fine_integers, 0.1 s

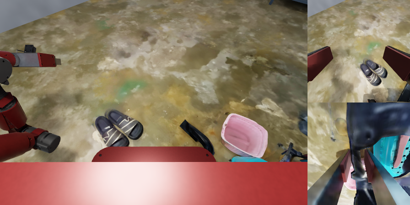R 265 -746 256, 9 0 -100, -71 70 -6, 23. L 564 437 608, 73 3 -68, 3 -100 -2, 92. Base. Camera 95 1 1008, 56 0 -83, 0 -100 0
26542,-74639,25605,-11798,28266,-533,2267,56411,43734,60796,-28482,-217,-12477,9161,0,0,0

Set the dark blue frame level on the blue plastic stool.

23549,-69376,25214,-12635,28002,-789,0,56410,43735,60795,-28491,-212,-12471,9154,-2,3,-2
